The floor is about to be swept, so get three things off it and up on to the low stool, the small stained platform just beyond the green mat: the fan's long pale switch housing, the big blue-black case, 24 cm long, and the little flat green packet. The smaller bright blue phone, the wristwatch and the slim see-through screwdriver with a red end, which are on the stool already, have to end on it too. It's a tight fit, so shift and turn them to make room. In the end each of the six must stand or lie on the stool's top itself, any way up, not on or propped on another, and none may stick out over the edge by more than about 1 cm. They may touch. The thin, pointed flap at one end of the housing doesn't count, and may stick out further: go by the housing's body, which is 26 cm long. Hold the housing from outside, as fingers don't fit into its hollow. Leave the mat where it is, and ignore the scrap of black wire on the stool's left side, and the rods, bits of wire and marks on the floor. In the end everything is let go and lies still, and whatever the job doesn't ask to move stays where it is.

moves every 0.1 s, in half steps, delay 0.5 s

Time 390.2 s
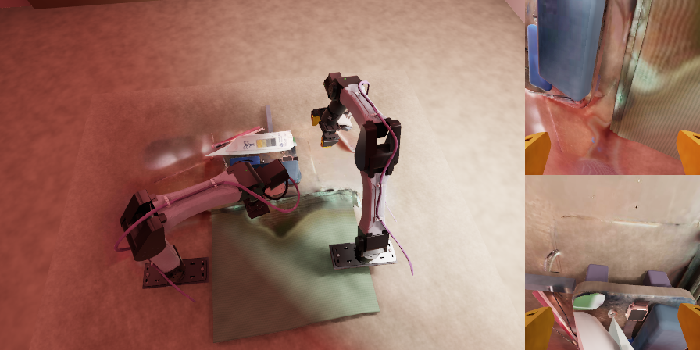C563 R550720405476597496524502403088 L490707338496594535533534412088

R499510498
R498508501
R498508501
R498508501
R498508501
R498508501
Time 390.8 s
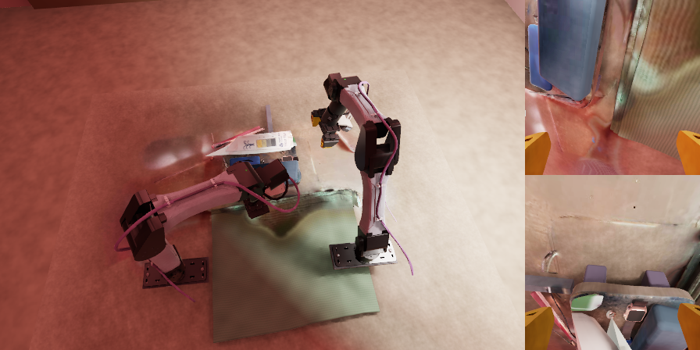C563 R550721405476597495524501403088 L489707338496594535533534412088

R498508501
R498508501
R498506501
hold
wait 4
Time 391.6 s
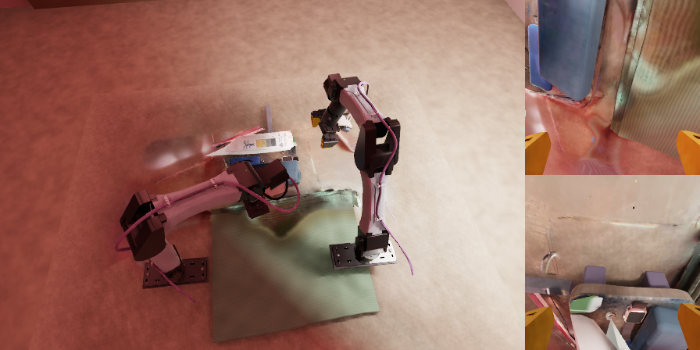C563 R550722404476597495524500403088 L489707338496594535533534412088

hold
hold
hold
hold
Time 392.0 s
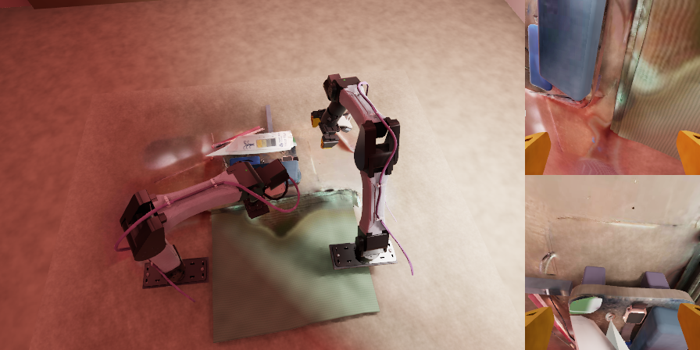C563 R550722404476597494524500403088 L489707338496594535533534412088

hold
hold
hold
hold
